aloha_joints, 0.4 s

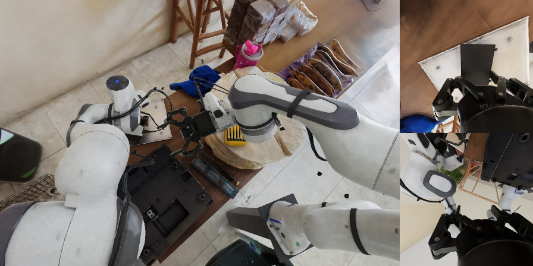R joints -8 -5 38 -135 94 121 -152, 406 63 332, -4 94 -34, -90 -18 -40, 88. L joints -34 38 15 -101 -14 138 12, 615 151 36, -1 0 -100, 44 90 -1, 77. Camera 224 100 914, 28 -25 -93, -32 -93 15
[-0.600, 0.671, 0.253, -1.769, -0.236, 2.405, 0.217, 0.88, -0.146, -0.092, 0.670, -2.351, 1.634, 2.116, -2.652, 1.00]

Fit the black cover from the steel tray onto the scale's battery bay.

[-0.459, 0.589, 0.229, -1.657, -0.424, 2.032, 0.225, 0.42, -0.146, -0.092, 0.670, -2.351, 1.634, 2.116, -2.652, 1.00]
